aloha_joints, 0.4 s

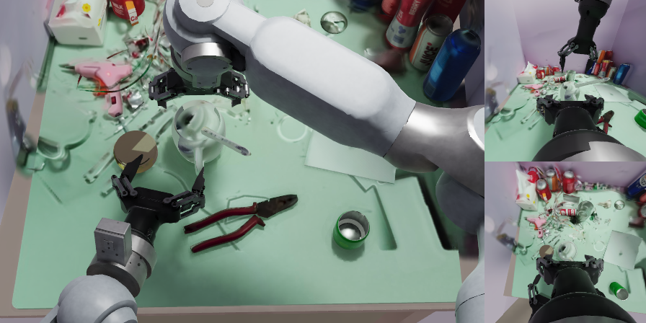R joints 5 80 -45 73 152 -35 87, 560 43 159, 16 7 -98, 5 -100 -6, 101. L joints 79 -57 0 -118 -35 21 -29, 483 86 117, 88 -26 -39, -26 -96 6, 101. Camera 89 -17 1030, 39 -1 -92, -2 -100 0
[1.374, -1.000, 0.003, -2.062, -0.617, 0.358, -0.499, 0.99, 0.091, 1.404, -0.789, 1.275, 2.653, -0.605, 1.519, 0.99]

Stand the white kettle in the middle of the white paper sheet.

[1.380, -0.994, 0.000, -2.069, -0.619, 0.356, -0.497, 1.00, 0.161, 1.464, -0.911, 1.195, 2.730, -0.624, 1.508, 1.00]
